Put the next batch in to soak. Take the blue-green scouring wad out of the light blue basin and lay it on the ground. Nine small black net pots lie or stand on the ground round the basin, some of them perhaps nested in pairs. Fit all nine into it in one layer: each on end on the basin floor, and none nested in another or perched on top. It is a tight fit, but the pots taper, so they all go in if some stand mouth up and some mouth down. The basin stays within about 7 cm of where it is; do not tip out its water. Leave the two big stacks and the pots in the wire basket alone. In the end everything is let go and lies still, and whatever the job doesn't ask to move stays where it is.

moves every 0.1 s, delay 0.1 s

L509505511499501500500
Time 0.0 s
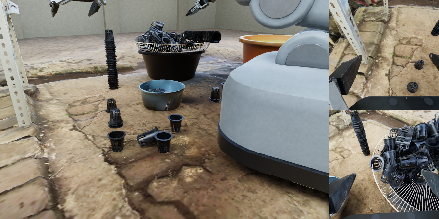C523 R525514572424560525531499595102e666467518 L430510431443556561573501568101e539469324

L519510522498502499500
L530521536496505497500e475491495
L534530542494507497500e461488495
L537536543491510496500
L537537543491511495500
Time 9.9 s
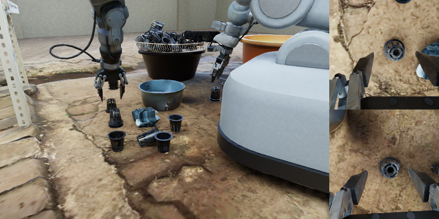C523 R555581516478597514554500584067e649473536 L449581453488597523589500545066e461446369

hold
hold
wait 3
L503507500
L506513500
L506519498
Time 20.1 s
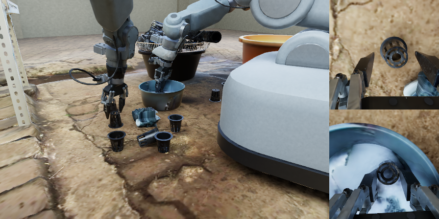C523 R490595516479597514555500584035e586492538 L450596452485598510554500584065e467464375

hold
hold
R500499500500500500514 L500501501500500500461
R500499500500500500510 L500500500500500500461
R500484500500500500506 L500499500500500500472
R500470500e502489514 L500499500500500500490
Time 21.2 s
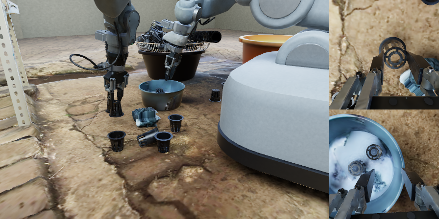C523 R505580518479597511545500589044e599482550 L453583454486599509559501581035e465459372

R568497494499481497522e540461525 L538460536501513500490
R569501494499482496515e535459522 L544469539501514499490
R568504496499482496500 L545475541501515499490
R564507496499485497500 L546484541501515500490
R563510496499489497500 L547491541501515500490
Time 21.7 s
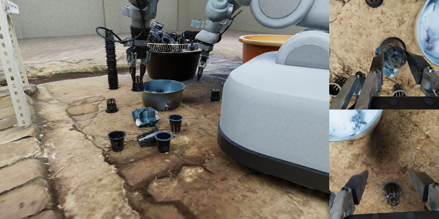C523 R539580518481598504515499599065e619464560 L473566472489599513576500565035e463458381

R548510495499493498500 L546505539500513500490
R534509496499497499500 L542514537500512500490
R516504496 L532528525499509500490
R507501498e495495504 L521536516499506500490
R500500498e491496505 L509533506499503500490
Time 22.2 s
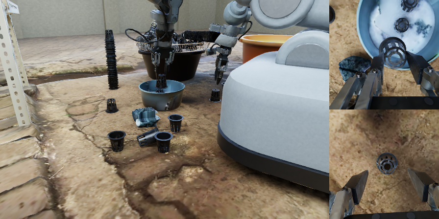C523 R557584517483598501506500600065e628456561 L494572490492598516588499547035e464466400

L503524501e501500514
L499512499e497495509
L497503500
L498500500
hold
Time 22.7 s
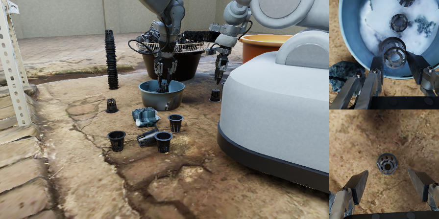C523 R557584517482598501506500600065e626455563 L496581491492598516589500546035e466468405

hold
hold
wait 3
R500507501 L500508499
R499515502 L501516498
R500519502 L502521497
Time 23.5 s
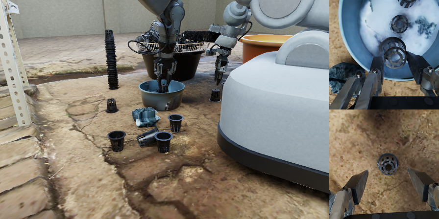C523 R556585517482598501506500600065e625456562 L496582491492598516589500546035e466468406

R502521502 L502521498e503503509
R502520501 L500521499e502502510
R502519501 L498520499
R502514500 L498516499
R503510500e492503501 L500512498
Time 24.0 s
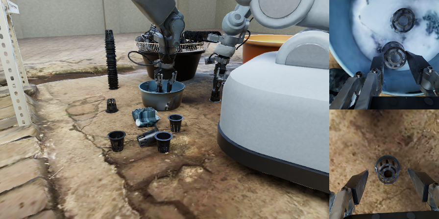C523 R556595517482598501506500600065e622461561 L496592491492598516589500546035e468471409

R502505500e493500502 L500506499
L501503499
L501501500
hold
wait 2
R500500500500500500461 L501500500500501500514
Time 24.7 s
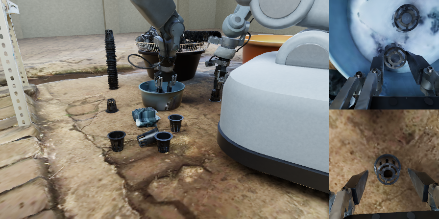C523 R556596517483598501506500600065e620461562 L496594491492598516589500546035e468472409

R500499500500500500461 L501500500500500500510
R500499500500500500472 L501486500500500500507
R500499500500500500490 L500473500
R496486499500500499492 L486466502501497500500
R492472499500500499492 L475467501501494500500
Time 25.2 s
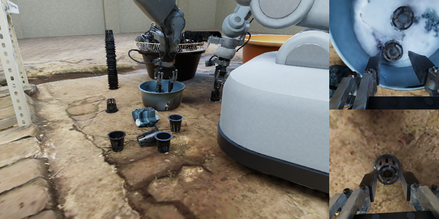C523 R557596517483599501506500600035e620461562 L496588490492599515589500546043e467469408

R472458495500499501492 L456475499502490502500e487479485
R458452490 L444483499503486502500e490483483
R444451486 L436491496502483502522
R441454484e462502506 L434496497502481503522
R437462485e451504505 L435501497503481503515
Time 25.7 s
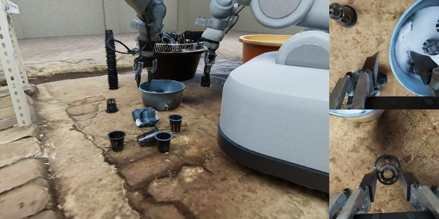C523 R540575513485599501506500600035e614459564 L472579490487598516576499565056e462462401

R434468487 L435505496502482503500
R440487489 L439508494501485503500
R444503491 L445510496501488502500e504509501
R463527495e457508491 L461510497501492501500e504509502
R475540499e464506491 L472509497500496500500
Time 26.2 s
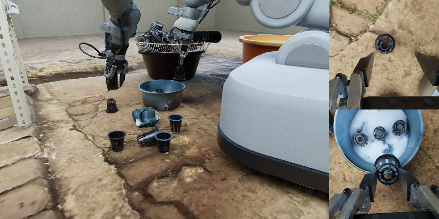C523 R511568505483599500505501600035e590465562 L443582489479597515557499582065e462463399

R492538505 L486505498
R498527504 L493500499
R502514502e492498499 L498499501
R502505500e493495501 L499499501
hold
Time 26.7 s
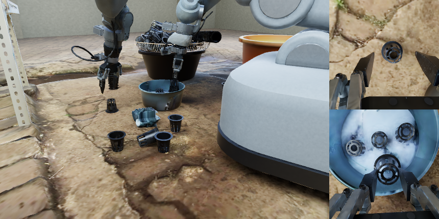C523 R507581506483599501505500600035e580467560 L438584488479597514555500584065e463464400

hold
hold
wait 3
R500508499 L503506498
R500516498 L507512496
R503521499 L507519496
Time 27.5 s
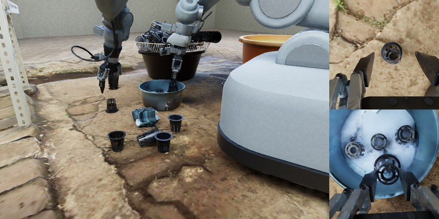C523 R506583506483598501505500600035e579467560 L438585488479597515555499584065e463464401

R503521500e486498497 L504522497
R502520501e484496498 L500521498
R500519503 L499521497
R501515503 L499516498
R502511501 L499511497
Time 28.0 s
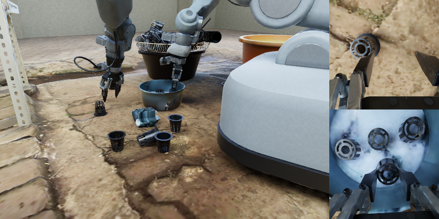C523 R506592505483599501505500600035e574468558 L440594488479597515555499583065e466468403

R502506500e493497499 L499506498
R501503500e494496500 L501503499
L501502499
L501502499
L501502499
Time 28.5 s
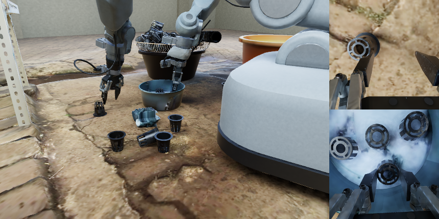C523 R507594505483599501505500600035e572468557 L439596488479597515555499584065e466469404

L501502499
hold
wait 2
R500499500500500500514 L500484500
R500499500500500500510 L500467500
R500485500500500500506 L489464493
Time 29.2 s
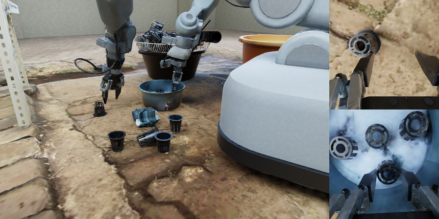C523 R507594505483599501505500600041e572467557 L440593486479597514555500584065e466468402

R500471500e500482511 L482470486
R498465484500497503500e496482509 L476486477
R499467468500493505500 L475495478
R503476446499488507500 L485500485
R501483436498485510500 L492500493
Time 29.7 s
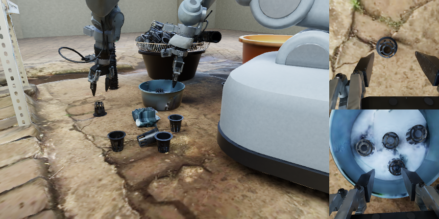C523 R506581498478598501499499600044e571463559 L431584479479597515555499583065e462461394

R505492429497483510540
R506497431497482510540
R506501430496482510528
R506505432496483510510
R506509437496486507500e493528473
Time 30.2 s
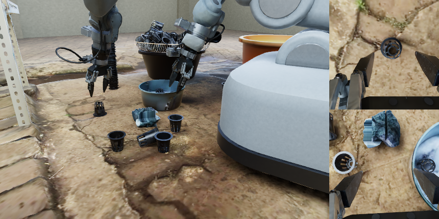C523 R504577463460591487468499595082e563470551 L430584478479597514555500584065e462461393

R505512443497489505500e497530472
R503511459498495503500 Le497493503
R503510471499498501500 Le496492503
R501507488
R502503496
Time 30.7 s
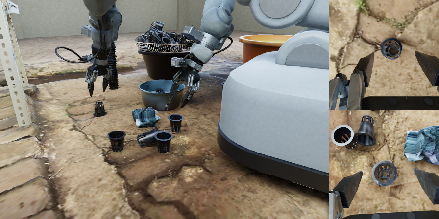C523 R505581441456587478455500589083e559481539 L429584478479597514555500583065e461459394

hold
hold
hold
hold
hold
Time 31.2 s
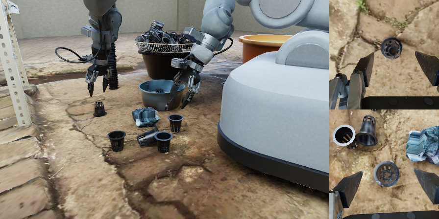C523 R505582440456587478455500589083e559481539 L430584478479597514555500584065e461459394

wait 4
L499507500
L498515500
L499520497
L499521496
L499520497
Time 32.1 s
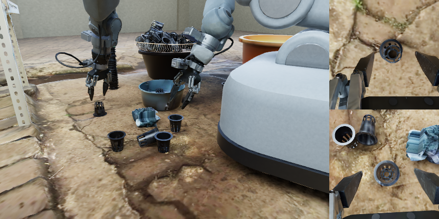C523 R506582440456587478455500589083e559482539 L429589479479597515555499583065e462462397

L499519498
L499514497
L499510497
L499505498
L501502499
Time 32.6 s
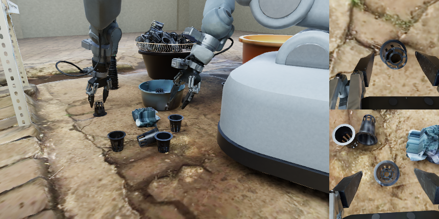C523 R506582440456587478455500589083e559482539 L428596478479597515555499584065e464465400

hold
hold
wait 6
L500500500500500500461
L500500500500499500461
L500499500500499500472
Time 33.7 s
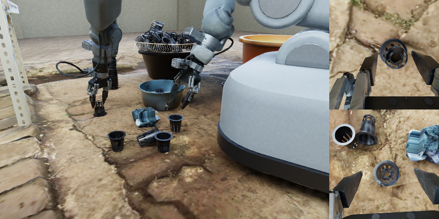C523 R506582440456587478455500589083e559482539 L429596478479597514555500584045e464465400

L500499500500500500490
L503488501500500500492
L505476502500500500492
L519464512501500500492
L533458519
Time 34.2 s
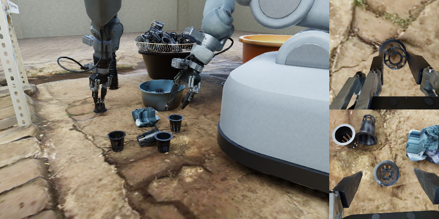C523 R506582440456587478455500589083e559482539 L431590478478597513554501584035e462463398

L545457526
L547459526
L550463526
L552467526e503507508
L556475529e507515514
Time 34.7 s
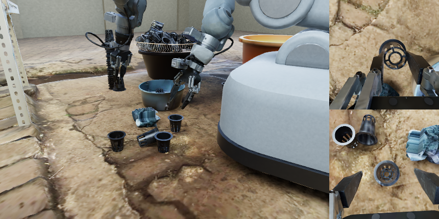C523 R506582440456587478455500589083e559482539 L452571488478597513554501584035e461459397

L558483529
L552500524
L543514520
L528531509
L516540504
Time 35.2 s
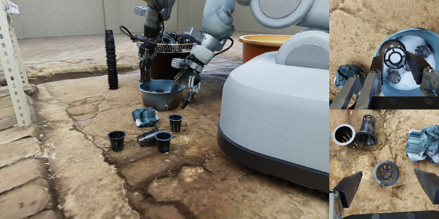C523 R506582440456587478455500589083e559482539 L477569501479596515555499584035e465467407

L505534499
L501523498
L498511499e506509499
L499504499e504506498
hold
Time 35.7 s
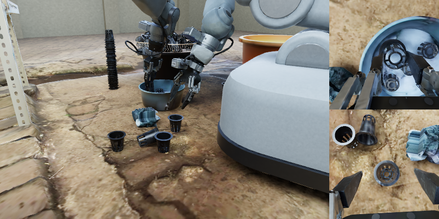C523 R506582440456587478455500589083e559482538 L479581501479597515555499584035e470474411

hold
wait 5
R500507498 L500508499
R500514497 L500516498
R500519497 L500521497
R499520498e510512493 L500521498
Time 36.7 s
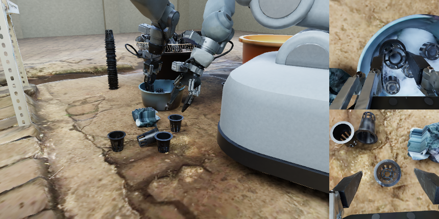C523 R506585440456587478455500589083e560483537 L479585501479597515554499584035e471475411

R499519499e513513493 L500520499
R500519501 L500520498
R499514502 L500516498e509511499
R498509500 L500512498e508510498
R499503498e506504498 L501506499
